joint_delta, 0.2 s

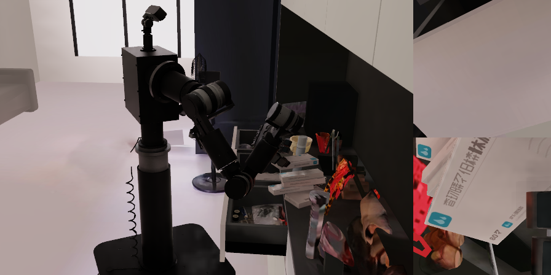R joints 99 -44 -38 -114 -67 -121 89, 399 -451 161, 73 -34 -59, -46 -88 -7, 47, tips -104 -52 140, -137 -144 126, -81 -126 132, -59 -145 125. L joints -76 -66 -141 87 -68 -110 -1, 484 415 -83, 91 29 -30, 29 -96 -4, 114, tips -112 41 144, -161 174 130, -135 196 130, -109 215 121. Torso joints 71. Base. Camera -482 -1761 821, 36 87 -34, 92 -38 0

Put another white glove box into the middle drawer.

R498499505501509498501498t500500500i500500500m501501500r500500500 Lt500500500i500500500m500500500r500499500 B500500500
